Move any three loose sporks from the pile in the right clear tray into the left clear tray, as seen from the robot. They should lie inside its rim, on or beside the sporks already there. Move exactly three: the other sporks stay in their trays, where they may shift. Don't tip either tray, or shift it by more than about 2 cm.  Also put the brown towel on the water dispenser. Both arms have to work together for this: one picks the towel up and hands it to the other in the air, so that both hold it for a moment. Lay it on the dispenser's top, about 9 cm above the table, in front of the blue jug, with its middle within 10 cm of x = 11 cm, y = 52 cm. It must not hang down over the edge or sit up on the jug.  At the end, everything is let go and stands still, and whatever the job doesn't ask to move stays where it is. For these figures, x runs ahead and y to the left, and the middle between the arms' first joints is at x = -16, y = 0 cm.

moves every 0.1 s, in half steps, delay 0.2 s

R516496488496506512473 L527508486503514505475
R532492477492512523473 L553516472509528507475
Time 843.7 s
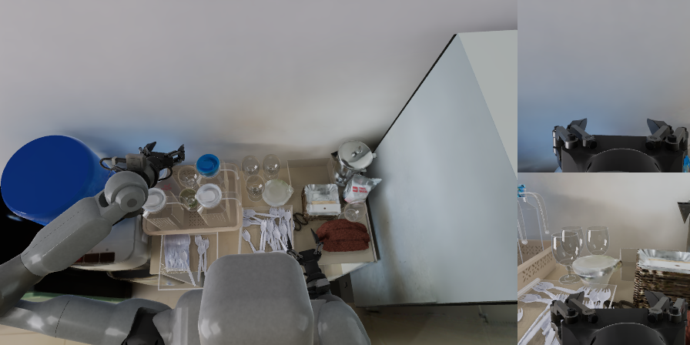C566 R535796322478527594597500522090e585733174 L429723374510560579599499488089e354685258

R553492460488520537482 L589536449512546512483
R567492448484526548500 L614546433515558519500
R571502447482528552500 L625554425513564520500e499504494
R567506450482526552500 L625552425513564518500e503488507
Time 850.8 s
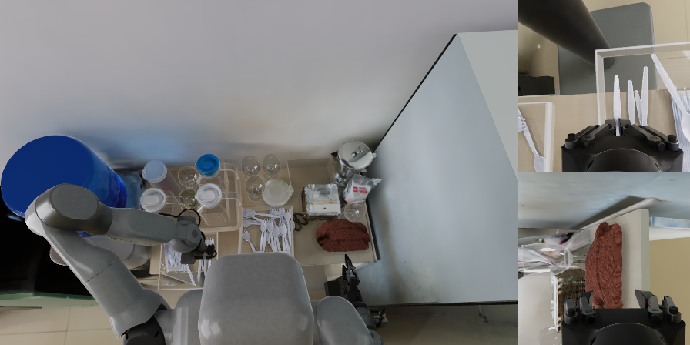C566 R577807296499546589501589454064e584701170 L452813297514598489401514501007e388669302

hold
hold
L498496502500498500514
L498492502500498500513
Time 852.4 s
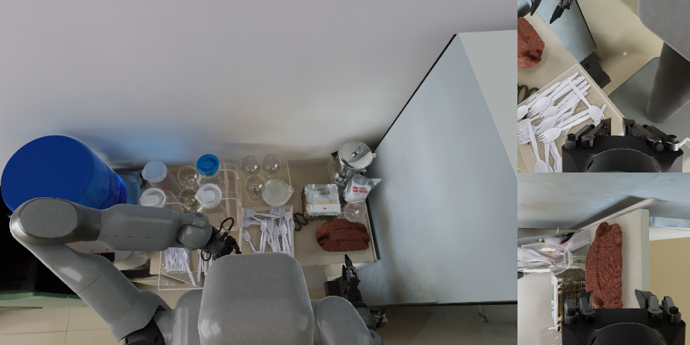C566 R577807296499546589501589454064e584701170 L485785293543590487448513415018e388662297

L570582533484434514500e614560599
L570596542483436516500e637560593
L561574536492460513500
L556544519497484506500
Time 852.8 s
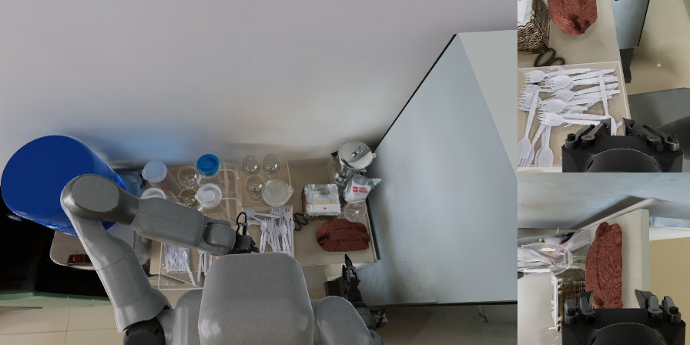C566 R577807296499546589501589454064e584701170 L499795297541591497492501400018e400673312

L533516509
L510504504
hold
hold
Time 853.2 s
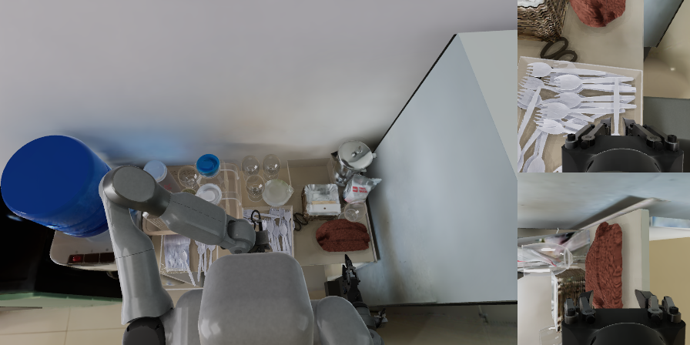C566 R577807296499546589501589454064e584701170 L509806302536593501511497401018e417681321

hold
L500518498
L498536498500502500500
L499548496
L505548497500502500500
L507534497
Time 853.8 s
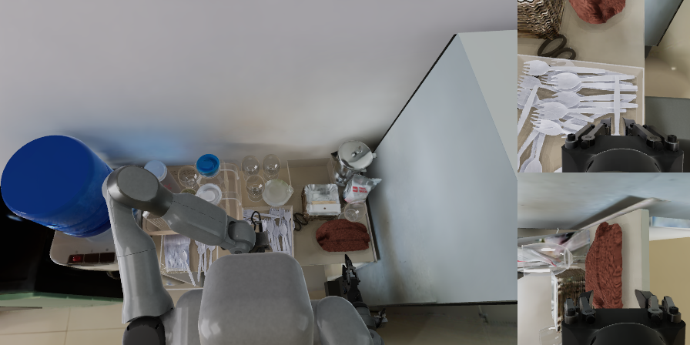C566 R577807296499546589501589454064e584701170 L509810302536593501511497401018e418684322

L506522499
L504512503
L500506500e496514501
Le494512501
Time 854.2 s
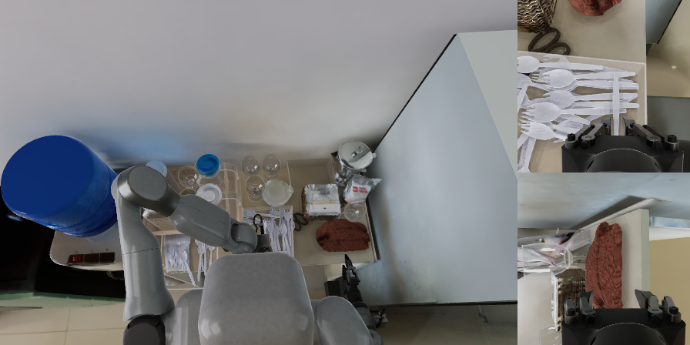C566 R577807296499546589501589454064e584701170 L510816302536593501510497401018e420689324

hold
hold
hold
hold
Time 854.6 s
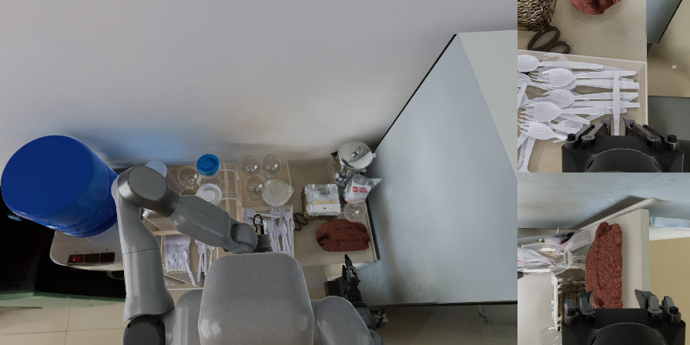C566 R577807296499546589501589454064e584701170 L510816302536593501510497401018e420691324

L500500500500500500481
L500500500500500500481
L500500500500500500491
L500500500500500500494
L500500500500500500494
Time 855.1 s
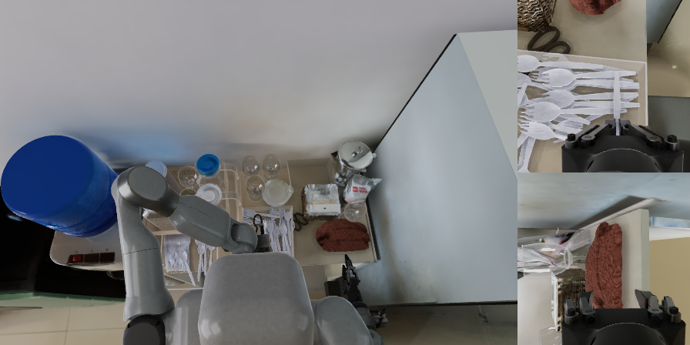C566 R577807296499546589501589454064e584701170 L510816302536593501510497401007e420690324

L500500500500500500494
L500484500
L500470500
L486446498
L471428493
L481452495
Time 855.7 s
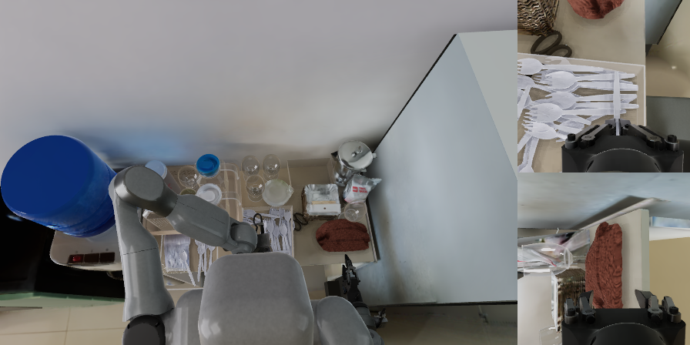C566 R577807296499546589501589454064e584701170 L509812302536593501510497401007e418688323

L496484497e499480494
L499500496e508492499
hold
hold
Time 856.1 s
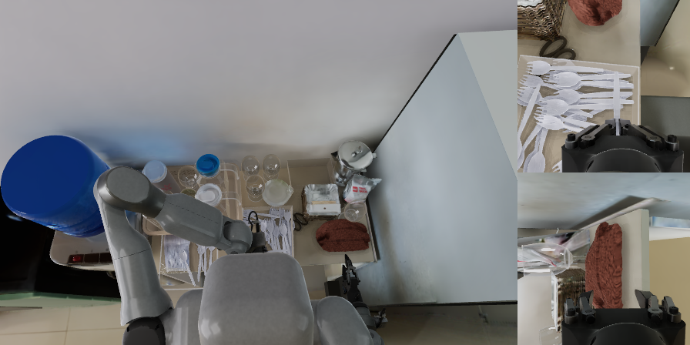C566 R577807296499546589501589454064e584701170 L507804301536593501510498401007e413681320

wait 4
L484496497506516503494
L466490495510532504494
L441484491517554505494
L423482488521568505494e490414458
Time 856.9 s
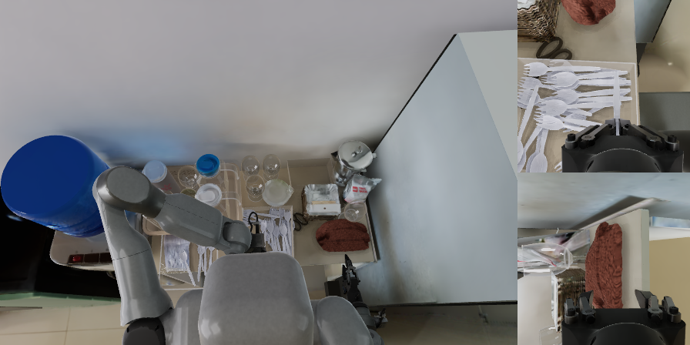C566 R577807296499546589501589454064e584701170 L505804300535594500501500400007e414677319

L415482485521572507494e492410450
L410482490521574507494
L408488492515574504494
L401494496513574506494
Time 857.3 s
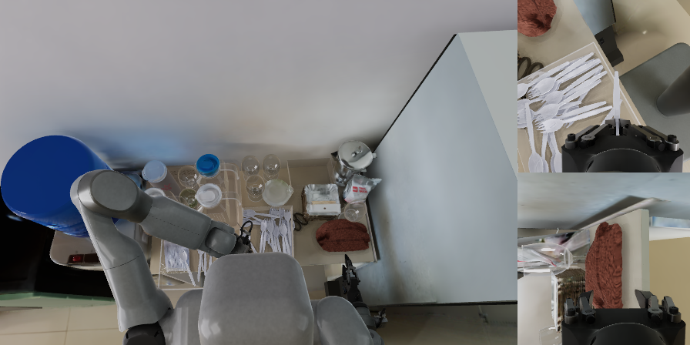C566 R577807296499546589501589454064e584701170 L490800298532595498451514414007e411663311

L394502503507572505494e457470455
L391508509501574504494e449488464
L386522518497572504494
L383534524495570505494
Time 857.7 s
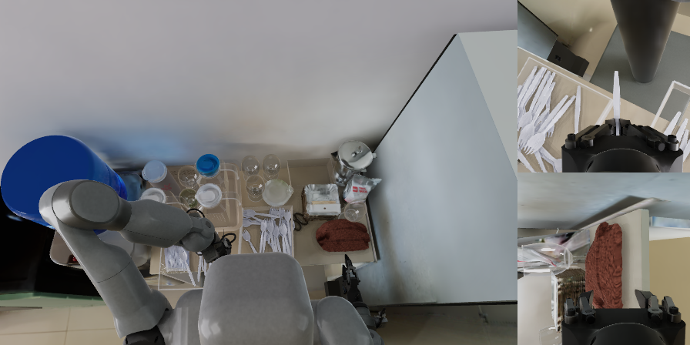C566 R577807296499546589501589454064e584701170 L469799296525596487411518458007e405653301

L412548520497544504494
L443556513500520502494
L470548499498508500494
L484538499
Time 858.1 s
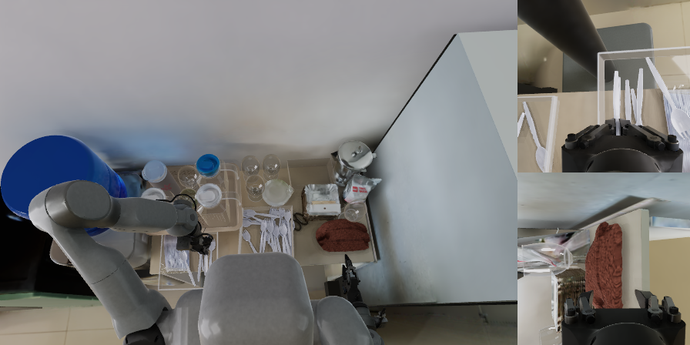C566 R577807296499546589501589454064e584701170 L449807299515596477401515498007e400656301

L494520501
L498508502
hold
hold
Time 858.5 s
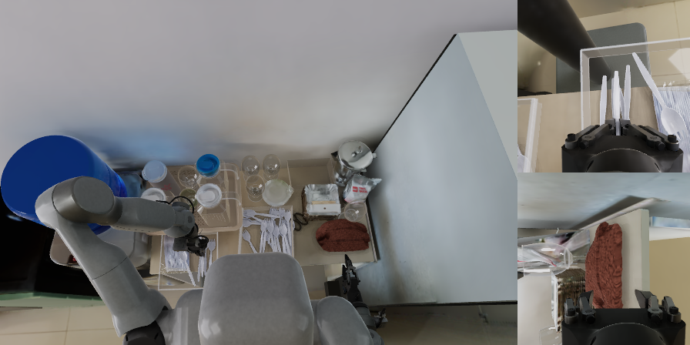C566 R577807296499546589501589454064e584701170 L445813299514596475401515500007e399661304

hold
L499496504500500500514
L499492504500500500513
L498462512502500500510
L499436518
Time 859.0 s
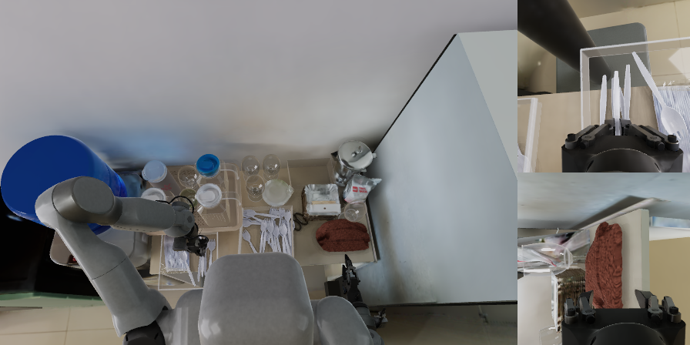C566 R577807296499546589501589454064e584701170 L445813299514596475401515500012e399660304

L553446523511486506500
L608468523523472510500
L635488507522470512500
L639502504518466513500e585538562
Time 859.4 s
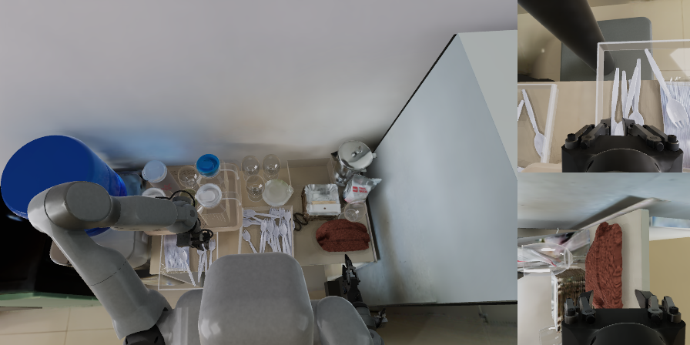C566 R577807296499546589501589454064e584701170 L452804304513598483401512491018e404654301

L644512501512460514500e581570576
L649514503508448511500
L615524504503468507500
L576532504500490500500e538574542
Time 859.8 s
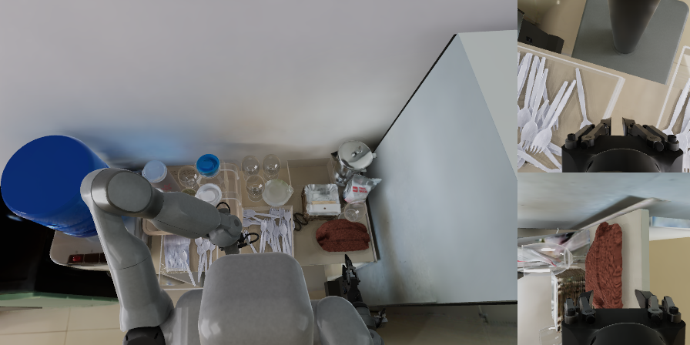C566 R577807296499546589501589454064e584701170 L480805306504600499408503461018e422660312

L532522505e502552527
L515506496
L504498501
hold
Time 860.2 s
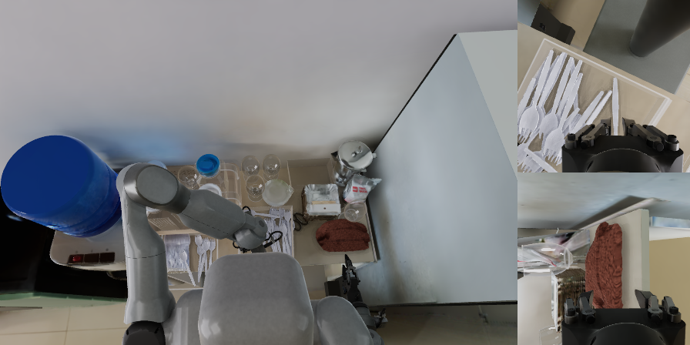C566 R577807296499546589501589454064e584701170 L492809307502600500412502452018e432672320

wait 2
L502524498
L501550494
L497548493e494562523
L499534496e485554518
L502516498
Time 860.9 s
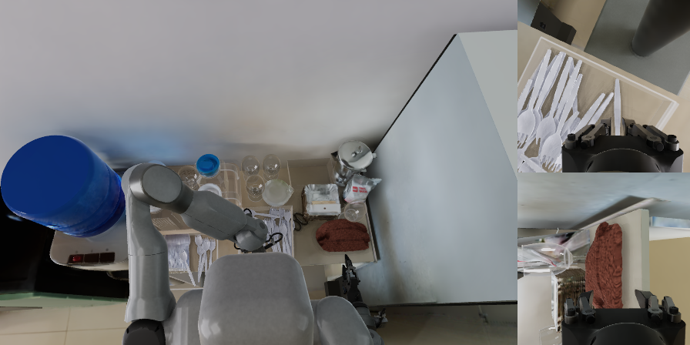C566 R577807296499546589501589454064e584701170 L493815306503600500412502452018e432677322

L503504496
L502502498
L502502498
L502504498
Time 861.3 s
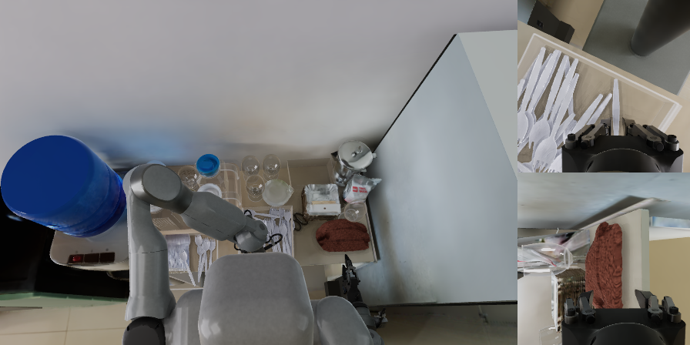C566 R577807296499546589501589454064e584701170 L493817306502600500413502451018e431682324

L502504498
L502502498
L502502498
L502504498
L502504498
L502502498
L502502498
L502504498
L502504498500500500481
L502502498500500500481
L500502498500500500491
L500500498500500500494
L500500498500500500494
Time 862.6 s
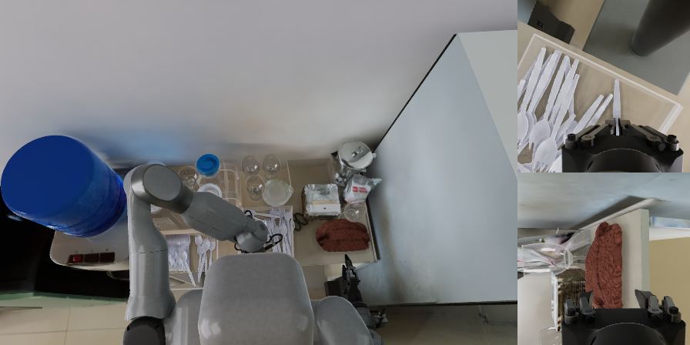C566 R577807296499546589501589454064e584701170 L493818306502600500413502451007e431683324

L500500498500500500494
L500488498
L500476498
L502450500e471482491
L504432501e464472486
L507436479
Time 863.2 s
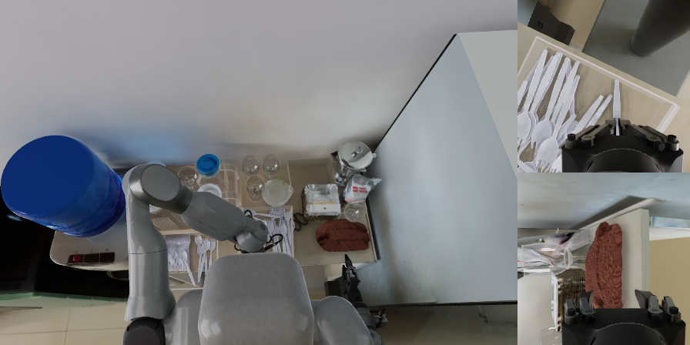C566 R577807296499546589501589454064e584701170 L493815306502600500413501451007e430680323

L507448457
L502472464
L502490490
hold
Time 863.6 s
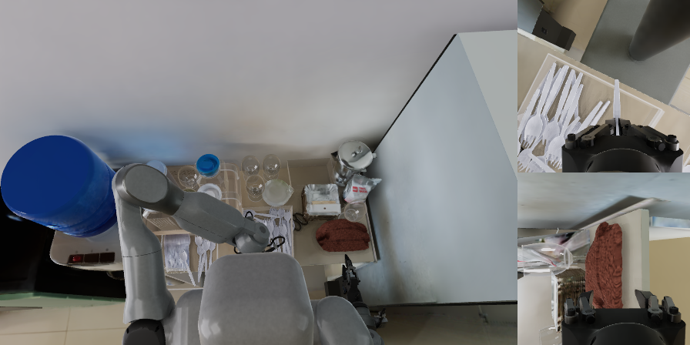C566 R577807296499546589501589454064e584701170 L494804301502600500413502451007e426676321

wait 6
L475500490496508497494
L451502478495518493494
R500506510 L408506465491532491494
R501510522 L380506455489542490494
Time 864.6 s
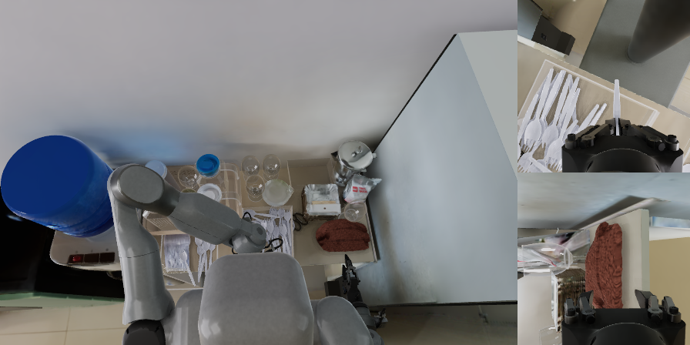C566 R577807296499546589501589454064e584701170 L493803300504600499411503454007e424675320

R500510536 L364504466493538491494
R501510547 L364502474497534491494
R498506552 L366504491503526494494
R497504554 L368508501507522497494
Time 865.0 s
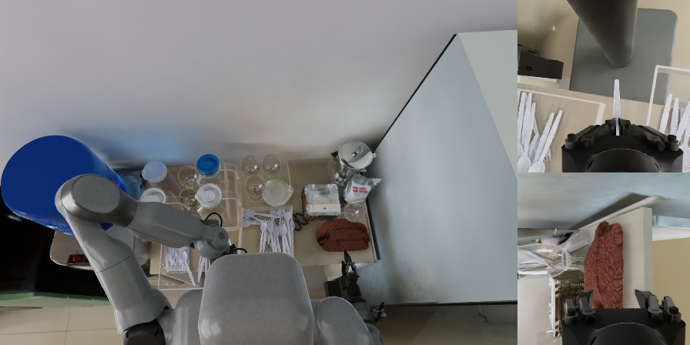C566 R577809301499547588501588453064e586706171 L468803294512599492402510483007e399667308

R497500546 L401526500504514499494
R498498538 L432542495500506500494
R498500528 L460542494e495516507
R499502522 L477536494e503518517
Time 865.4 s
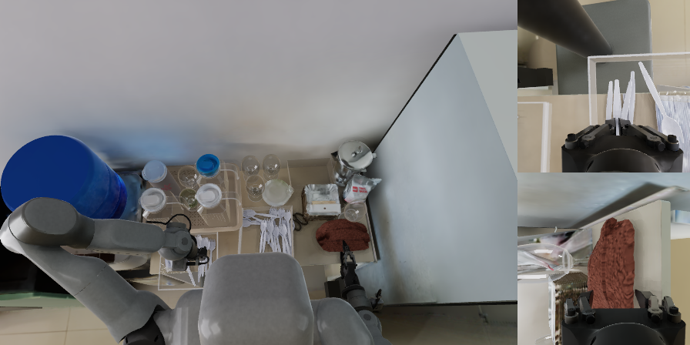C566 R577810310499547588501588453064e590715173 L445807295513599495401513499007e382663293

R500504512 L488520496
R501502504 L495508495
L499502496
L499502496
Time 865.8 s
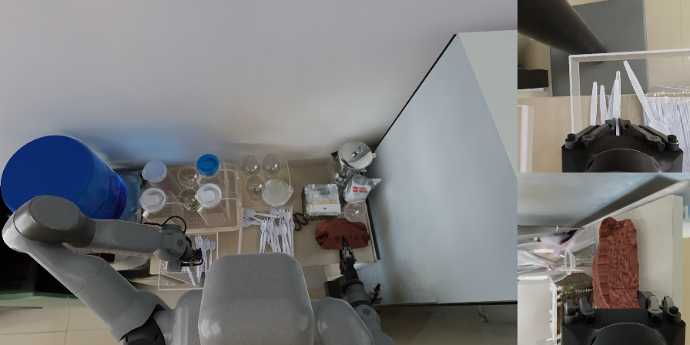C566 R577811314499546589501589454064e592718175 L441812295513599494401513499007e381666294

L499502496
L499502496
hold
hold
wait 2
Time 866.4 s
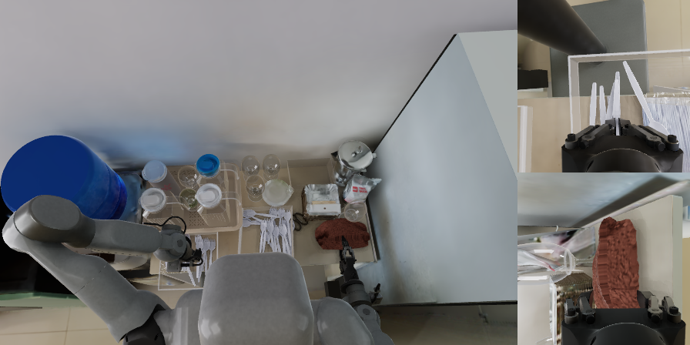C566 R577811314499546589501589454064e592718175 L441812294513599494401513499007e381666294

hold
hold
hold
hold
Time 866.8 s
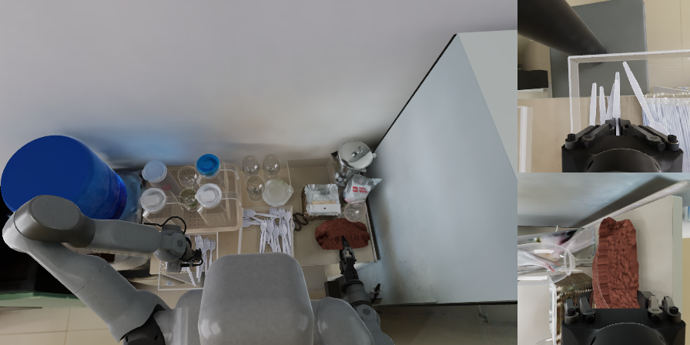C566 R577811314499546589501589454064e592718175 L441812294513599494401513499007e381666294

R500500500500500500460 L500494502500500500540
R500500500500500500460 L498486502500500500540
R500500500500500500460 L501458504500498500535
R500500500500500500467 L505436505500494500516
R500500500500500500469 L542426515496482497506
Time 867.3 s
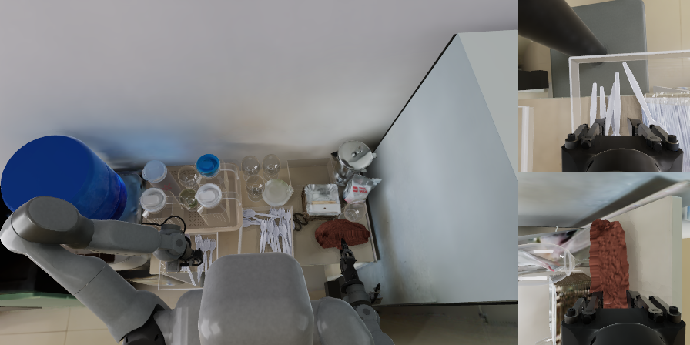C566 R577811314499546589501589454033e592718175 L441810294513599493401513499039e381664292

R500500500500500500470 L576422516492472497500
R500500500500500500470 L596426523494470497500
L601434524494466499500
R500494490 L604438523492466499500e563468524
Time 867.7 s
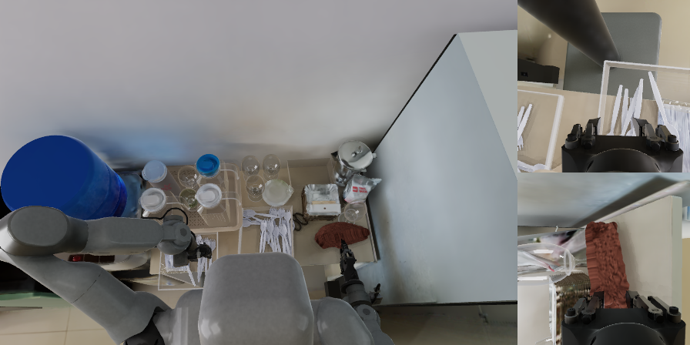C566 R577811314499546589501589454031e592718175 L449797294515598490402514484049e383656287

R499490482 L606438523492466497500
R498478459 L605438525492462497500
R497468443 L606438523491458494500
R481452438504496499490 L600442520489450492500
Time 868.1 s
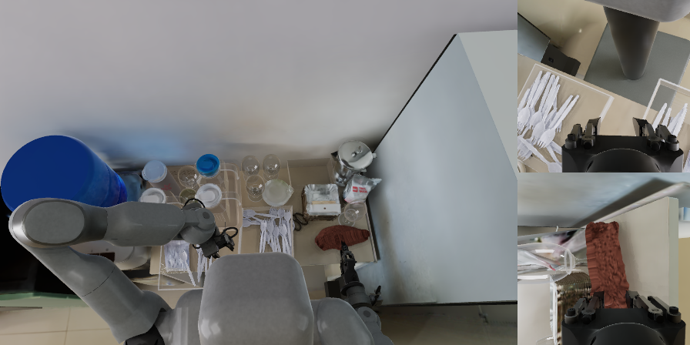C566 R577810312499546589501589454031e591716174 L470784297519597487411512456049e394650291

R465438442509492497490 L593446517489442490500
R447434465511488496490 L575458512490438486500
R431434485515484494490 L558468507490438484500
R417440503519478493490 L536480500490438486500e488496488
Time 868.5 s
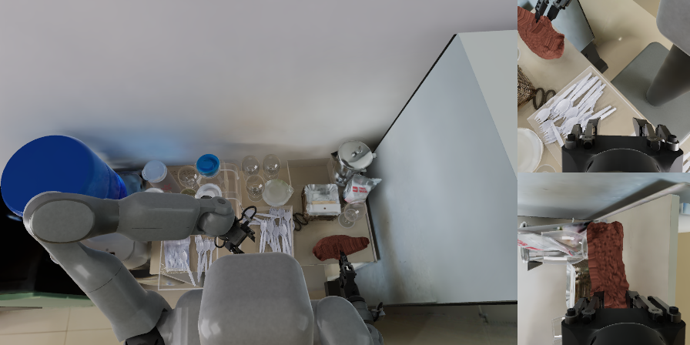C566 R571798301495541591505591459031e583700170 L492772301531594490440511420049e400649294

R411454510521478493490 L527486496490440486500e495486481
R406466519523476494490 L512492498492440487500
R401472525525474494490 L509494495492438487500
R401476527527472494490 L510496489492438485500e504486486
